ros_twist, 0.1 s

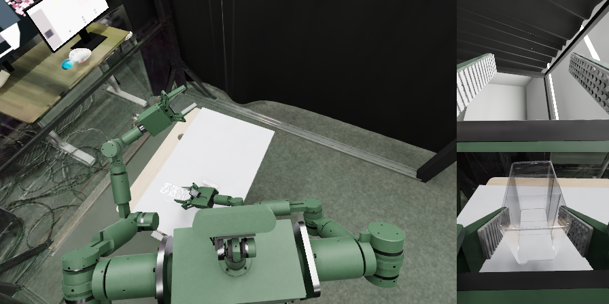R 411 230 84, 38 77 -51, 90 -44 1, 61. L 625 116 531, 43 -86 27, 13 36 92, 84. Camera -113 14 1265, 54 -3 -84, -8 -100 -2

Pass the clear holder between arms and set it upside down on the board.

right_twist: {linear: {x: 0.000, y: 0.000, z: -0.009}, angular: {x: 0.00, y: 0.00, z: 0.00}}
right_gripper: {position: 0.045}
left_twist: {linear: {x: 0.000, y: 0.000, z: 0.000}, angular: {x: 0.00, y: 0.00, z: 0.00}}
left_gripper: {position: 0.085}
